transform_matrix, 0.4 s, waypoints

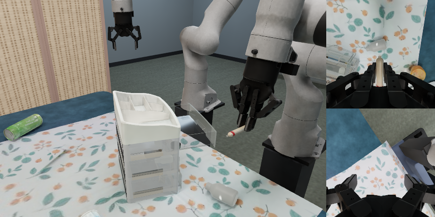R 271 -441 306, -1 2 -100, -82 57 2, 85. L 371 256 242, 20 -2 -98, 7 100 -1, 14. Camera 876 536 527, -59 -69 -42, -76 65 0
right matrix: -0.572 -0.820 -0.012 0.271 -0.820 0.572 0.020 -0.441 -0.009 0.021 -1.000 0.306; gripper: 0.085
left matrix: -0.977 0.071 0.203 0.371 0.068 0.997 -0.023 0.256 -0.204 -0.008 -0.979 0.242; gripper: 0.014

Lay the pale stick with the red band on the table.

right matrix: -0.572 -0.820 -0.012 0.270 -0.820 0.572 0.020 -0.441 -0.009 0.021 -1.000 0.306
left matrix: -0.975 0.075 0.208 0.366 0.072 0.997 -0.019 0.332 -0.209 -0.004 -0.978 0.097; gripper: 0.000
